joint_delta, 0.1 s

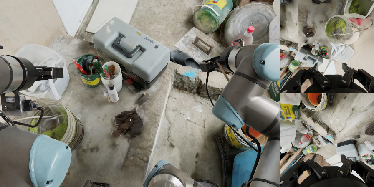R joints 55 -115 122 -125 -71 -53, 467 -268 485, 56 0 -83, -32 92 -21, 88. L joints 72 -127 112 -103 -82 -16, 371 270 569, 48 0 -88, -1 100 0, 88. Camera 75 13 1112, 39 -3 -92, -3 -100 2

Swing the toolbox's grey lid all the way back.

R571578572288488420500
